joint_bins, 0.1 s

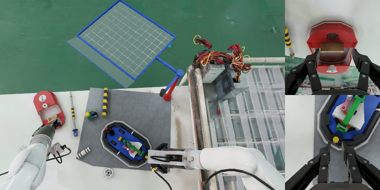R joints 102 -67 -97 40 -60 -62 8, 452 -46 86, 2 49 -87, 100 -4 0, 22. L joints -87 64 73 -47 144 51 26, 603 449 50, 48 32 -82, -54 84 1, 63. Camera 447 23 918, 34 -3 -94, 3 -100 4

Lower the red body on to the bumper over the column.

128 128 128 128 128 128 128 54 128 133 128 143 124 119 136 155
